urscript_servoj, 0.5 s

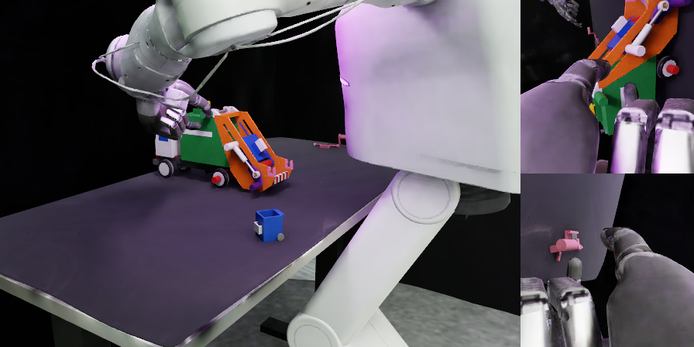R joints 2 -88 49 76 -13 7 8, 372 -538 90, 54 72 -44, -32 66 68, 34, tips -41 -73 200, -37 -114 199, -18 -75 99, 1 -78 91, 19 -87 80. L joints 74 -63 8 90 -38 34 -18, 433 158 183, -39 -81 -44, 74 1 -68, 26, tips -43 78 196, -41 112 196, -17 75 101, 3 76 93, 21 82 84. Camera -227 922 338, 54 -80 -26, -83 -56 0
servoj([0.0310, -1.5359, 0.8612, 1.3183, -0.2334, 0.1265, 0.1352]) # right
rq_move(162) # right
set_thumb([-0.041, -0.073, 0.200]) # right
set_index([-0.037, -0.114, 0.199]) # right
set_middle([-0.018, -0.075, 0.099]) # right
set_ring([0.001, -0.078, 0.091]) # right
set_little([0.019, -0.087, 0.080]) # right
servoj([1.2952, -1.0999, 0.1477, 1.5659, -0.6571, 0.5950, -0.3149]) # left
rq_move(186) # left
set_thumb([-0.043, 0.078, 0.196]) # left
set_index([-0.041, 0.112, 0.196]) # left
set_middle([-0.017, 0.075, 0.101]) # left
set_ring([0.003, 0.076, 0.093]) # left
set_little([0.021, 0.082, 0.084]) # left

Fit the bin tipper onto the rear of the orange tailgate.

servoj([0.0361, -1.5338, 0.8653, 1.2536, -0.1932, 0.1588, 0.0565]) # right
rq_move(155) # right
set_index([-0.037, -0.114, 0.198]) # right
rq_move(180) # left
set_thumb([-0.043, 0.079, 0.196]) # left
set_index([-0.041, 0.111, 0.196]) # left
